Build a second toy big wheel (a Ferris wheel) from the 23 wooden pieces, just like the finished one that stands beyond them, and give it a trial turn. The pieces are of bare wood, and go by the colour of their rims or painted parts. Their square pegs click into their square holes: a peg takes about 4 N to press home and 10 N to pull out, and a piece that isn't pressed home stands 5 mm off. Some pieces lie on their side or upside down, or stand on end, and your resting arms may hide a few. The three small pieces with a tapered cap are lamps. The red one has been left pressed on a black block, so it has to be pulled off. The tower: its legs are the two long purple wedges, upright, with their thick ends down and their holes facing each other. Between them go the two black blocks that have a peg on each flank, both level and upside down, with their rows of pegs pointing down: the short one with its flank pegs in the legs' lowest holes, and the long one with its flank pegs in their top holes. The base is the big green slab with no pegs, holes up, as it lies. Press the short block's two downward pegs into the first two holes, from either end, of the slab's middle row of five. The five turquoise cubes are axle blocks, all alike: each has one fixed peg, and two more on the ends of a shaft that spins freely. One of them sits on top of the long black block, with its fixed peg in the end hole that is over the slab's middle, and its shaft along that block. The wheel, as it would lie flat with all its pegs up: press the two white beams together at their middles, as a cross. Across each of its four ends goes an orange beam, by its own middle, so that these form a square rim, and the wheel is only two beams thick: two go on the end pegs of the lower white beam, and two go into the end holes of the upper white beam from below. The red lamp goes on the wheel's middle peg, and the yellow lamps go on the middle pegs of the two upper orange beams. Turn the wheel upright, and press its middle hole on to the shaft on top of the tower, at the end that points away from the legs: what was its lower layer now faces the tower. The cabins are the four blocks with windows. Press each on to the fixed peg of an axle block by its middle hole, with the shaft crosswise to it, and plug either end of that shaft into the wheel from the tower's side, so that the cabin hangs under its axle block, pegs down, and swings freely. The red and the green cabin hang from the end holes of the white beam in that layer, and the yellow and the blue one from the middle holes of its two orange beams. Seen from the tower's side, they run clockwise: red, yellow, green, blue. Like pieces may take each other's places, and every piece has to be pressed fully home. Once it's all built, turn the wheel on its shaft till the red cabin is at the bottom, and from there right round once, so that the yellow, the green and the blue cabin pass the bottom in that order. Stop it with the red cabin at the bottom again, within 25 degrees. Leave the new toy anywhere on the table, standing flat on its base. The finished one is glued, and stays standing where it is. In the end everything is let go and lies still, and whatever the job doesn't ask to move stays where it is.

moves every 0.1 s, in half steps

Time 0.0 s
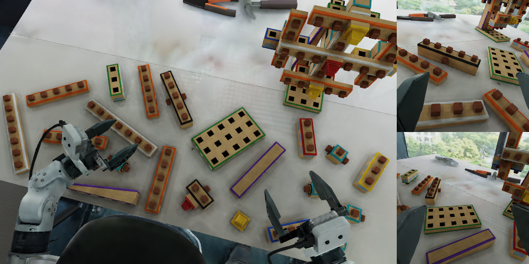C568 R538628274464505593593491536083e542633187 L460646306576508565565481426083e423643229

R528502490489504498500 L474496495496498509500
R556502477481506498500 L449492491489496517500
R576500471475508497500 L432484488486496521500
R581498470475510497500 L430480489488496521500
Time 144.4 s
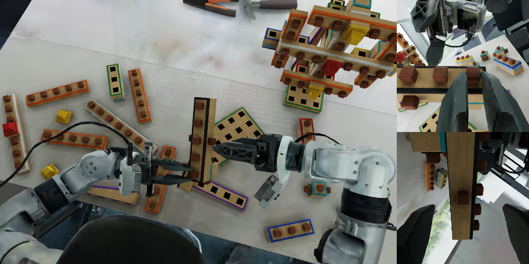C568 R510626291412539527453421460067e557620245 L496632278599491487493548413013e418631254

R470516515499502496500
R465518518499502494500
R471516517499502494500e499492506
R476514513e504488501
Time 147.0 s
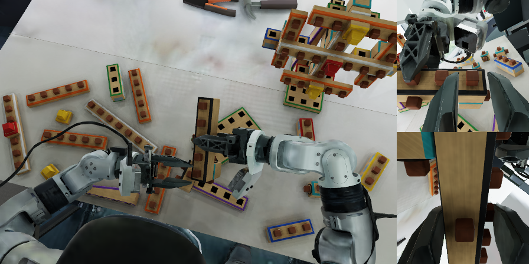C568 R500632296415543529448423463043e556619247 L496632278599491487493549413027e418631254

R491496498
R494496499
R496496499
hold
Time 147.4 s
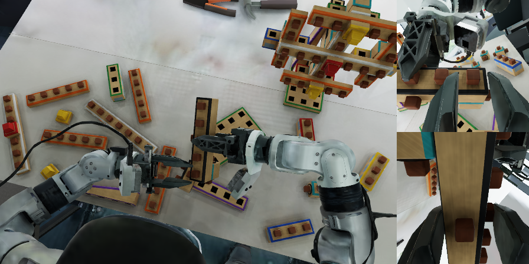C568 R500631296414542529449423462043e556620247 L496632278599491487493548413027e417631254

hold
L484502502
L470504503
L472502504
L475502506
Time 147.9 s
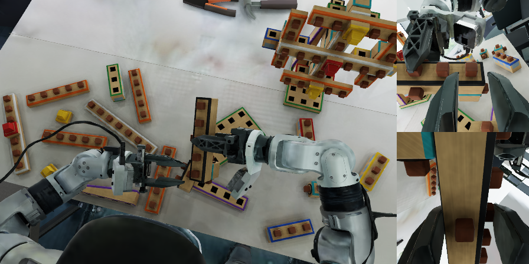C568 R500631296414542528449423462043e556619247 L492632278599492487492549413027e416630253

L474502504
L472504504
L476502503
L480502504
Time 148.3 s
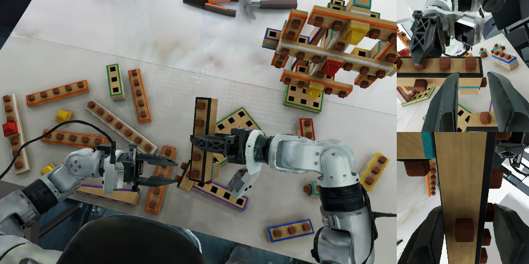C568 R500631296414542528450422462043e556619247 L488633279599491487492549413027e415629253

L480504504
L480504504
L482504504
L488504503
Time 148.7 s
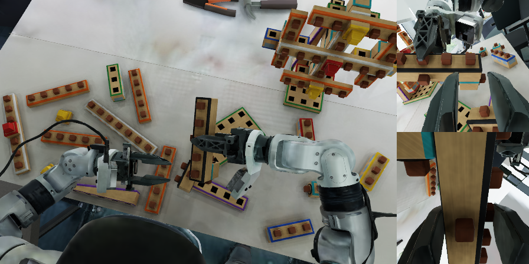C568 R499631296414542528450422462043e556619247 L486633279599491486492549413027e414628252

L492504502
L496504501
L496504501
L496502501
L496504501
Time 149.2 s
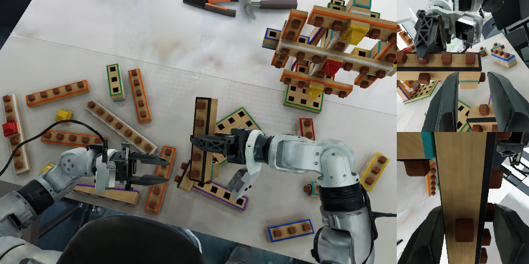C568 R500631296414542528450422462043e556619247 L485633279599491487493549413027e414628252

hold
hold
hold
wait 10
L500498502e502502500
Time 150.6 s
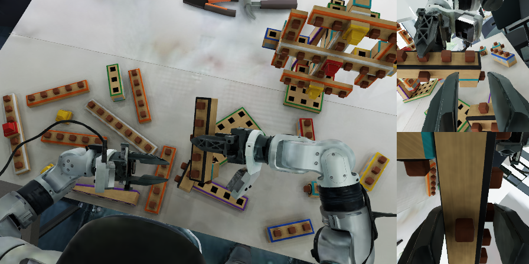C568 R500631296414542528450422462043e556619247 L485633280599491487493549413027e414628252

L502498510498496500500e502502500
L501496522494490501500e502504498
L501494533492484502500e501504496
L499490543490480502500e501506494
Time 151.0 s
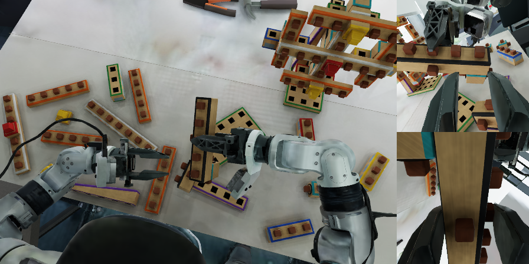C568 R500631296414542528450422462043e556619247 L485633283599492492497546411027e414628251

L496488554488476503500e501506494
L491488561484470503500e500508492
L484488567482466504500e499508488
L475488571482462504500e499508486
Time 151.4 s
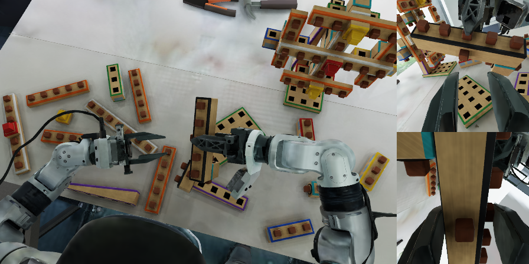C568 R500631296414542528450422462043e556619247 L483632294599495512513536408027e414630249

L465486575480460504500e499508486
L457488575479458505500e499508486
L448490571479456505500e498508484
L439494567477454505500e498508482
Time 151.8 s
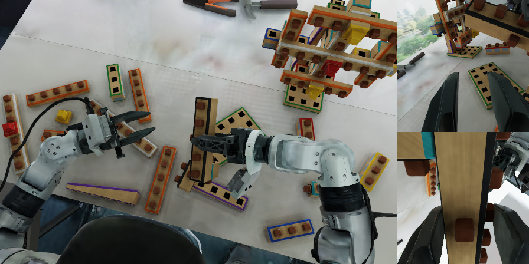C568 R499631296414542528450422462043e556619247 L475631307593501538536524410027e414632246

L429496561477454505500e498506482
L421500552475454506500e498506482
L417504543475456506500e500506480
L415506533477456505500e500506482
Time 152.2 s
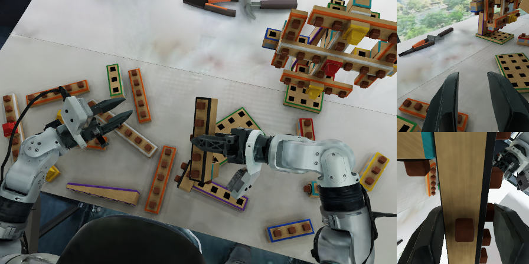C568 R499631296414542528450422462043e556619247 L463632315581510558557512419027e414633243

L413508525477458505500e500506482
L416508517477460505500e498504482
L420510510479464505500e498502484
L427512502480466504500e498502484
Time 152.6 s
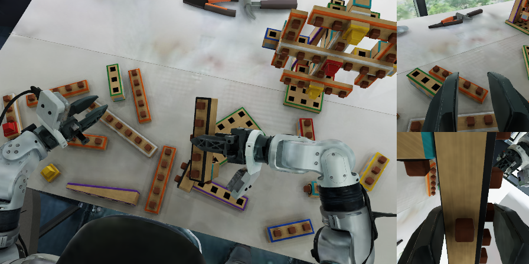C568 R499631296414542528450422462043e556619247 L447634318563523574576502435027e414634239

L436510498484470503500e501502485
L448508495487476505500e499502488
L460506495491482504500e500500492
L474504495493490504500e499500494
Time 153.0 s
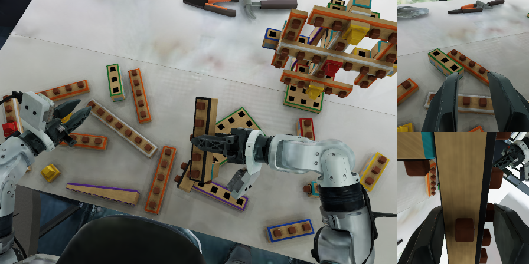C568 R499631296414542528450422462043e556619247 L439636317552530580584498446027e414634237

L487502497497494503500e500500498
L494500499
hold
hold
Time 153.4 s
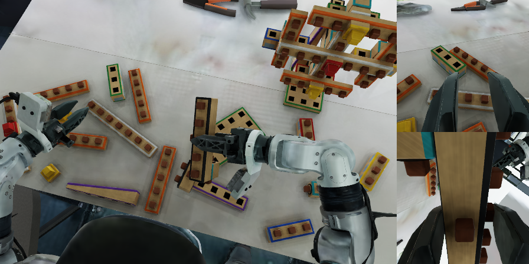C568 R499631296414542528450422462043e556619247 L438636317551531581585497447027e414634237

hold
R508512492491504488490
R519524484481510478490
R523528474473512471490
R520530471469514472490
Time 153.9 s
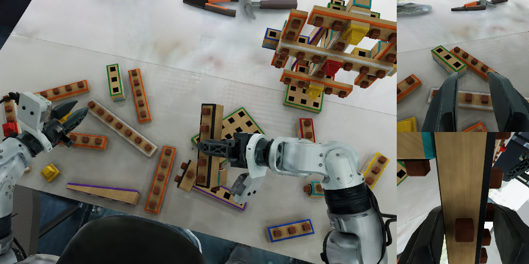C568 R503635294423557528437427473043e558616246 L438636317551531581585498448027e414634237

R520530471469514472490
R520532471467514472490
R522532471467514470490
R524534470467514470490
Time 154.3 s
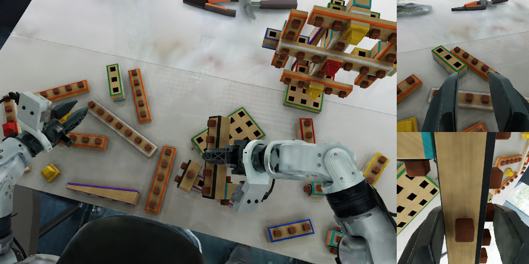C568 R507640289437575522423437491043e560610245 L438636317550531581585498448027e414634237

R526534472469514470490
R526534472469514470490
R528534471469516470490
R528534471468516468490
